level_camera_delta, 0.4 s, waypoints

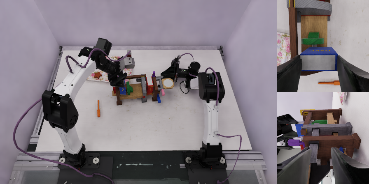R 146 870 653, -99 0 12, -1 100 -5, 34. L -74 748 536, 69 72 9, 13 0 -99, 62. Camera 952, 0 85 53, 100 0 0

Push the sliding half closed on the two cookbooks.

R491483490506501500499 L500528518501501499458
